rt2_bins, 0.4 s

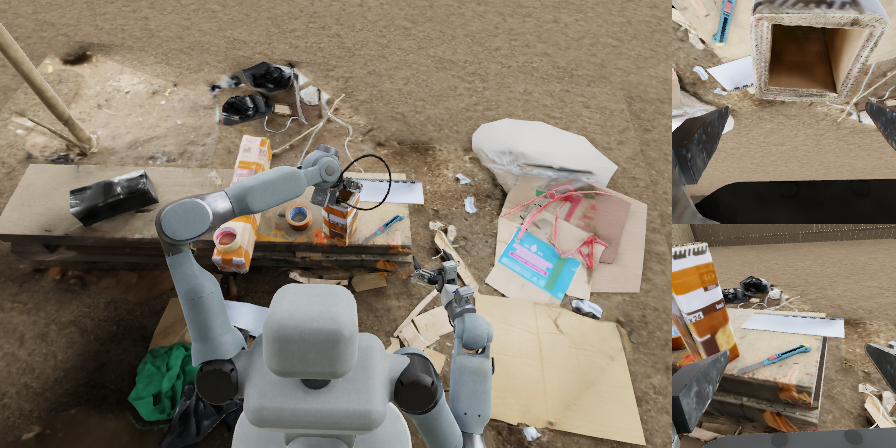R 420 -327 229, 93 27 -25, 28 -96 -3, 101. L 606 -51 333, 48 -21 -85, 35 94 -3, 101. Camera -156 -46 1346, 52 1 -86, 3 -100 0

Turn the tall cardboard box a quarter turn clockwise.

0 128 128 128 128 128 128 0 121 115 119 135 131 118 0
